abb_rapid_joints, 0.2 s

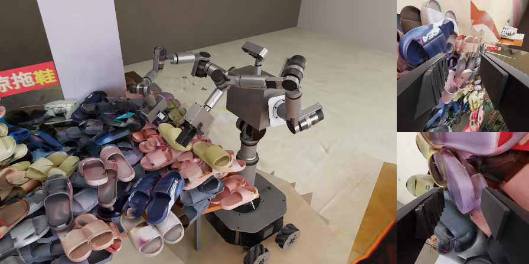R joints 8 69 8 -43 99 119 -62, 418 -264 262, -33 -33 -89, 89 21 -40, 47. L joints -76 61 -138 98 -107 -67 -6, 550 214 452, 75 6 -66, 63 25 74, 40. Camera 1066 1092 1197, -46 -68 -56, -83 56 0
T_ROB_R: MoveAbsJ [8.4,69.3,8.4,-43.2,98.6,119.4,-62.5], vmax, fine, tool0;
T_ROB_R: g_MoveTo 47.2;
T_ROB_L: MoveAbsJ [-76.2,60.7,-138.2,97.5,-107.4,-67.2,-5.7], vmax, fine, tool0;
T_ROB_L: g_MoveTo 39.8;

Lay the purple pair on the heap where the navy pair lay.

T_ROB_R: MoveAbsJ [7.7,68.7,8.3,-44.7,98.9,118.7,-61.5], vmax, fine, tool0;
T_ROB_L: MoveAbsJ [-75.7,61.4,-138.2,97.8,-107.1,-67.0,-6.3], vmax, fine, tool0;
T_ROB_L: g_MoveTo 39.9;
